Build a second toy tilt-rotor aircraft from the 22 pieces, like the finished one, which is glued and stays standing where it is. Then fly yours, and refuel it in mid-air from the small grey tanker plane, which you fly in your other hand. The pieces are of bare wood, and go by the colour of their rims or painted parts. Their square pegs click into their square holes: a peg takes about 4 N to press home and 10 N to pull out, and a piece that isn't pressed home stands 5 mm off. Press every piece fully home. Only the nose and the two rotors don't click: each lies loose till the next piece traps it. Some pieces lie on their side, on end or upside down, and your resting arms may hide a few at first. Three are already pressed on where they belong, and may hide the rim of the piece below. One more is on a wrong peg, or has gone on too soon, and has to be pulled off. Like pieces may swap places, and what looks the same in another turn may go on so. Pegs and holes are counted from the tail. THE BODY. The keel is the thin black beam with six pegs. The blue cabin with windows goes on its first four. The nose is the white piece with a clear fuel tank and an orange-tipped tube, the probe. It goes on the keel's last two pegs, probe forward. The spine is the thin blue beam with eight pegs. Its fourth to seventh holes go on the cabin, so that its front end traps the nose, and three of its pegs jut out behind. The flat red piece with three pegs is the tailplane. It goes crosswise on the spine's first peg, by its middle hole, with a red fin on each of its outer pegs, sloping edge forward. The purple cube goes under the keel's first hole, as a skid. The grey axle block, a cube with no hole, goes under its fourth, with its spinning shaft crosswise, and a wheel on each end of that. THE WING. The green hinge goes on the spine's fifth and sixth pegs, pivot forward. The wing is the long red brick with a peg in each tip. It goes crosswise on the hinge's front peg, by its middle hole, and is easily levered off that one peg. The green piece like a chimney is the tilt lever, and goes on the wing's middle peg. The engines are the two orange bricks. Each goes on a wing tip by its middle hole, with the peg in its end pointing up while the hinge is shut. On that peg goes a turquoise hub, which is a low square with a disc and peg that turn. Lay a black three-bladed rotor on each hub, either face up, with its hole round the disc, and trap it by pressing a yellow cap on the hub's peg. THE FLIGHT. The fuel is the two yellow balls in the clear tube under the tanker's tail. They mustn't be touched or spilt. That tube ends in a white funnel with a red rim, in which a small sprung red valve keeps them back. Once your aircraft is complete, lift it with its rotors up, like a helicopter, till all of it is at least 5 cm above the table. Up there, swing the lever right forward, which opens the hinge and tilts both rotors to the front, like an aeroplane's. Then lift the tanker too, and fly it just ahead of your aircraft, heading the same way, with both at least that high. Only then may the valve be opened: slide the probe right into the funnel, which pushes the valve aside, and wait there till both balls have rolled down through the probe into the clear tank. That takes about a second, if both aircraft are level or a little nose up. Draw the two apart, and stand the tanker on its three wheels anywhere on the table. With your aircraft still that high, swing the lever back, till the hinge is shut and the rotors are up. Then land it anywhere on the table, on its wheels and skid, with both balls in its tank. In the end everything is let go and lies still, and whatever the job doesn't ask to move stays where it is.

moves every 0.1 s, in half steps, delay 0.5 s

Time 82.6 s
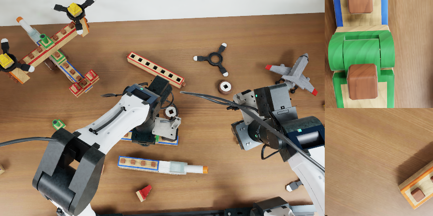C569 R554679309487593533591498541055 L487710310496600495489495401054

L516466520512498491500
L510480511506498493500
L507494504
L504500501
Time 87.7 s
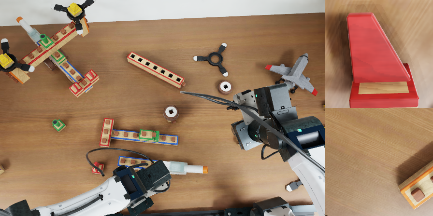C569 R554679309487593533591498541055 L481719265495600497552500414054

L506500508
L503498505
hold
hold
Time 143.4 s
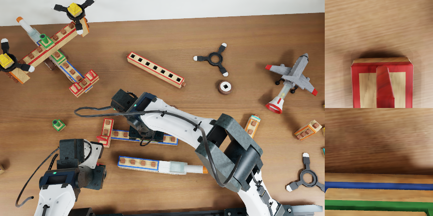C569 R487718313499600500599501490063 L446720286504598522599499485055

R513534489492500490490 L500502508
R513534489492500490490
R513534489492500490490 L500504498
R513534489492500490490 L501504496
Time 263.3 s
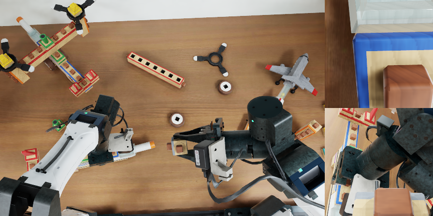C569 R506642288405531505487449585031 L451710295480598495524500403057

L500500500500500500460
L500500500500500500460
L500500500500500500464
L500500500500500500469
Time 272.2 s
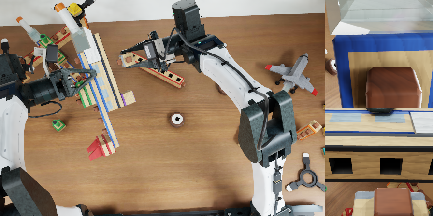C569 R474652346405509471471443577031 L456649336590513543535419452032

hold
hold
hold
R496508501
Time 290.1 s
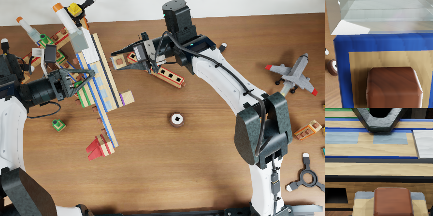C569 R468651344405509469470443576031 L455649336589513543535419452032

R514498518
R515498516
R513498515504506501490
R510498517502506500490
R509498514502506500490
R509500512
R507502512 L496500501
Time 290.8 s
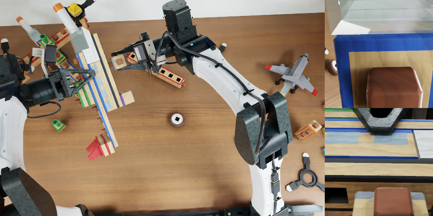C569 R468651344405509469469443577031 L455649336589513543535419452032

R508502510 L496500501
R504502507 L496500501
R503500505 L496500501
R503498507 L496500501
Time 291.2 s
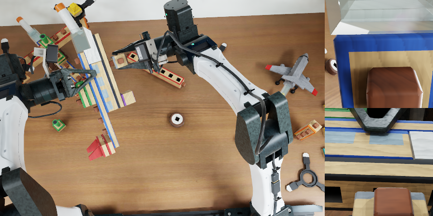C569 R469651344405509469470442576031 L456649336590513542534419452032

R503496507 L496500501
R503496507 L496500501
R503496505 L496500501
R503496505
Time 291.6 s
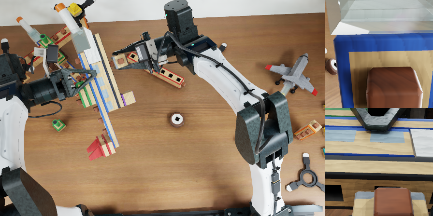C569 R469651344405509469470443576031 L456649336590513542535419452032

R501496502
R500496500
R500496498
R500496498
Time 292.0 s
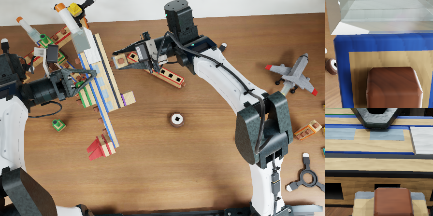C569 R469651345405509470470443577031 L456649336590513542535419452032

R505496505
R508498510500502500490
R503500503502500500490
R496502491502496500490
R492500490
R491496494503496503490
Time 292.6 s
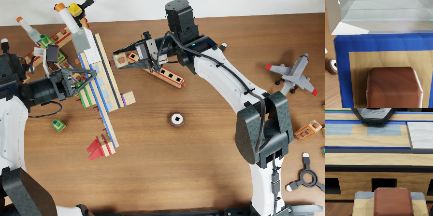C569 R469652345405509471471443577031 L456649336590513542535420452032

R493494496505498503490
R493494496
R495498495
R495500495
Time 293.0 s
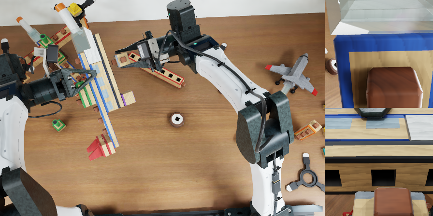C569 R470652346405510471471444578031 L456649336590513542535420452032

R495498495
R495498495
R495500497
R495500497
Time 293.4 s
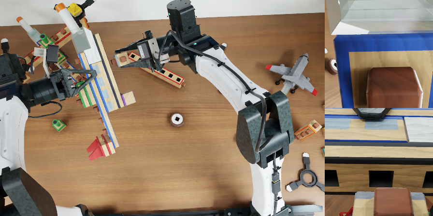C569 R470652346405509471472443577031 L456649336590513542535420452032

R495498497
R495500497
R497498497
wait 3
R497498497
R494498492500496500490
R490500489
R488498489
R488500489503496503490
R488500489
R492504490
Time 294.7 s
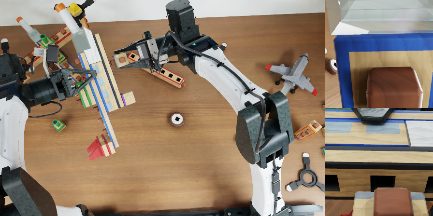C569 R469652345405509471471443577031 L456649336590513542534419452032

R497508493
R497508493 L502504500
R497510493 L502504500
R499510494 L500504500
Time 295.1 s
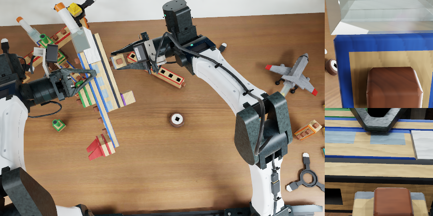C569 R467651344405509469470441575031 L455649336590512542534420451032

R497510493 L500504500
R499508494 L500504500
R499508494
R499506494
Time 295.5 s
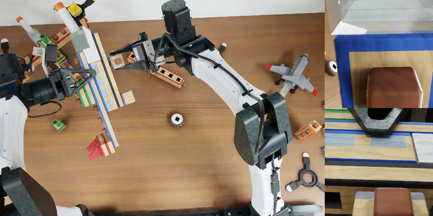C569 R467650344405509469470441575031 L455649336590512542534420451032

R500504492
R500502492
R500500492
R500500492
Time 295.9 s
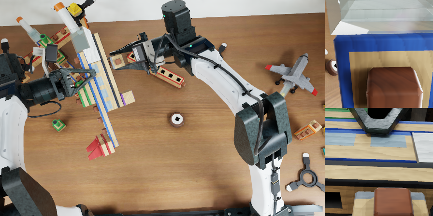C569 R467651344405509470471441575031 L455649337589513543535420452032

R500500492 L500496498
R499498494 L500496498
R499498494 L500496498
R499498494 L502496499
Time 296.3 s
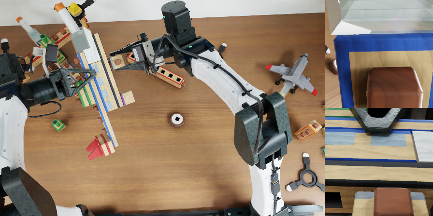C569 R467652344405509470471442576031 L455650337589514543536420452032

R499498494 L502496499
R499498494 L500496498
R499498496
R499500496
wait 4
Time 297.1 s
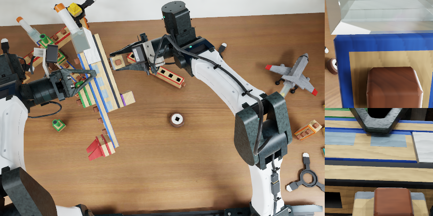C569 R467651344405509470471442576031 L455650336589513543535419453032

R493504488498496500490 L504500501
R487510478494494499490 L506502499498502500490
R477506468495490503490 L510502500
R469502458493486504490 L515502499498504501490
R466494453493484503490 L516504500
R461486446495482503490 L519502498496506499490
R463476456503482505490 L516502500
R465468465509480506490 L516502502
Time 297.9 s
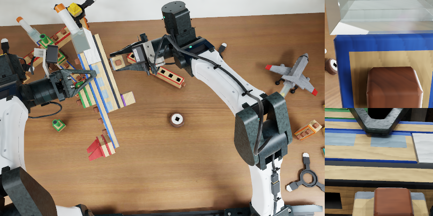C569 R467652343405509470471442576031 L455650336590513543534419452032

R469492458503480505490 L516502502
R475520451497480505490 L516504504
R475510449498484508490 L518508504501504506490
R474490447498488508490 L518506504497504503490
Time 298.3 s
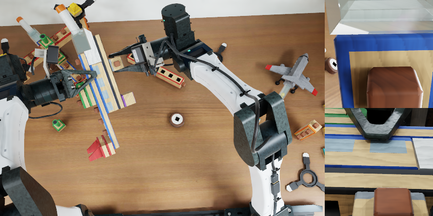C569 R466652342405507468470444577031 L456650336590513542534418453032

R470468454501488504490 L518500502496506499490
R464452463508488502490 L516500502496506499490
R468476462504486499490 L516498502
R472500463506486499490 L517498506503506503490
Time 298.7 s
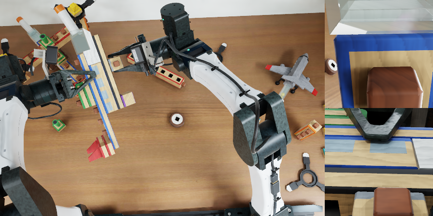C569 R466652343405506468471442576031 L455650336590513543535419452032

R481498475507488504490 L511500507503504503490
R489488487508490508490 L504498507503502503490
R500494502504496507490 L498496508503500503490
R508502516501502504490 L492496508503496503490
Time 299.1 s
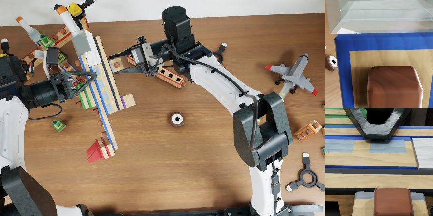C569 R466652342405506468470446579031 L455650335590513542533417454032

R508508516 L494500509
R507510516496502499490 L495502505
R503512507 L500504500495498503490
R500510502 L502504500
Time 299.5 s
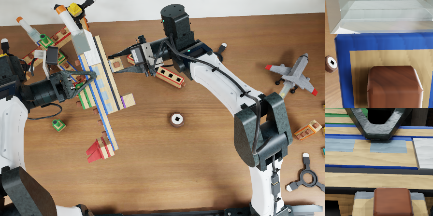C569 R466651342405507468470444577031 L455650335590512542533418453032

R500510502 L500504500
R501508502498498500490 L500504502
R501508502
R501506504
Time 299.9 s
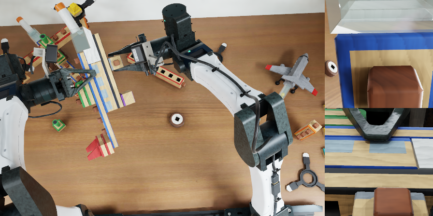C569 R466651343405506469472443577031 L455649336590511542533419451032

R499506504
R499506504
R499504504
R499504504
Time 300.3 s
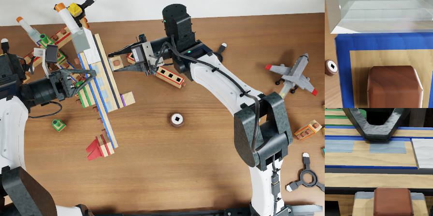C569 R466651343405506469471443577031 L455649336590511542533419452032

R499504504
R499504504
R499504504
R500504502
R501504502
R500504502
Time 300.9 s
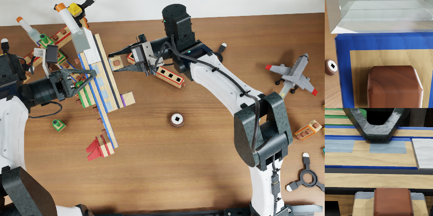C569 R466651343405506469471443577031 L455649336590512542533419452032

R500504502
R500504502500498500517
R500504502500498500517
R500502502501498502515
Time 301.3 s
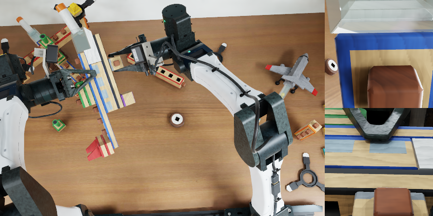C569 R466651343405506469471444578031 L456649336590512542533418453032

R499502514
R500504516500506498500
R500506518499508498500
R514498528502512499500
R527490535502516499500
R542490547502516499500
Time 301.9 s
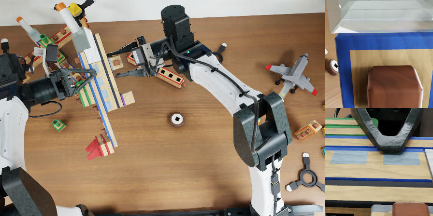C569 R466651340407505465469443576047 L455649337589513543535419452032

R557490555504516499500
R558484559507512497500 L501498496
R548478557511508498500 L501498496
R535482545516506500500
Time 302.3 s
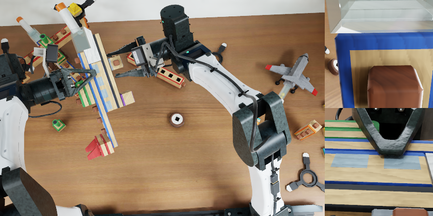C569 R466651341407505465468444576047 L455650337589514543535419453032

R533492536515506499500 L502496499
R534500529511506496500
R536502523510506494500
R531502518513506497500
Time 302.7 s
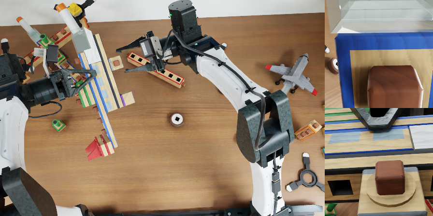C569 R472651345406507467468453582047 L455650337589514543535419454032

R527502515516506500500
R524502512511506498500
R522502511507506496500
R519500515507506497500
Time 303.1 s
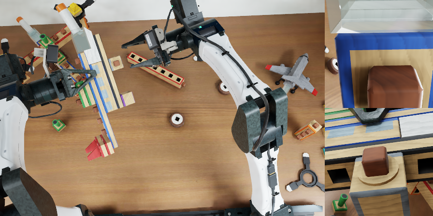C569 R476651347407510466465461585047 L455650336589514543535419453032

R518500519511506498500
R516502520509506498500
R516502520509506498500
R516502520509508498500
